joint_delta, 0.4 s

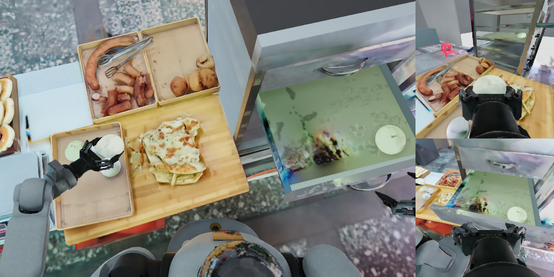R joints -17 -71 -23 118 88 -20 -68, 217 -427 488, 59 31 -75, 46 -89 0, 102. L joints 132 -34 -87 -111 -52 15 47, 397 376 245, 68 -57 -47, -64 -76 0, 85. Camera 91 46 1241, 31 0 -95, -1 -100 0

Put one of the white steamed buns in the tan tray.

R500500500500500500500499 L513471510542515462509499
